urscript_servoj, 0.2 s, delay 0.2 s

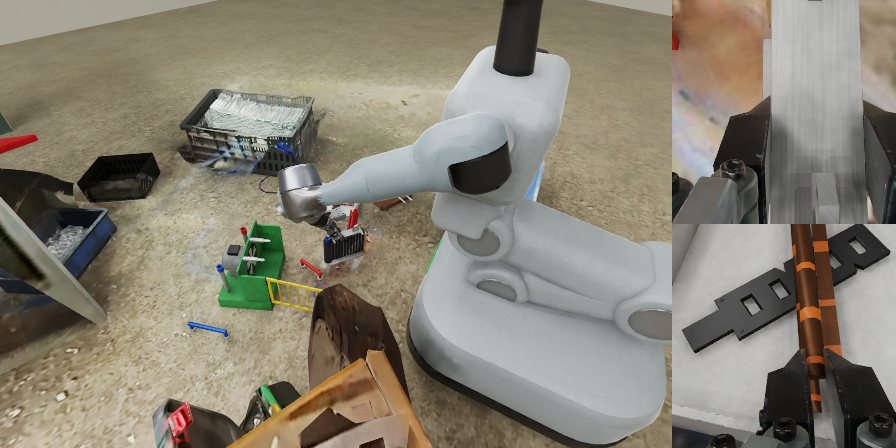R joints -55 44 -22 69 49 2 -1, 471 -301 51, 68 26 -68, 36 -93 1, 8. L joints -2 -75 88 -55 -28 -17 50, 372 -29 108, -37 -44 -82, -77 64 0, 29. Camera -36 773 1090, 34 -62 -71, -88 -48 0
servoj([-0.9596, 0.7618, -0.3774, 1.2045, 0.8596, 0.0376, -0.0185]) # right
rq_move(234) # right
servoj([-0.0410, -1.3022, 1.5439, -0.9664, -0.4865, -0.2929, 0.8789]) # left
rq_move(182) # left

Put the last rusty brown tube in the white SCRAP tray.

servoj([-0.9513, 0.7838, -0.3844, 1.1694, 0.8500, 0.0501, -0.0281]) # right
rq_move(255) # right
rq_move(255) # left
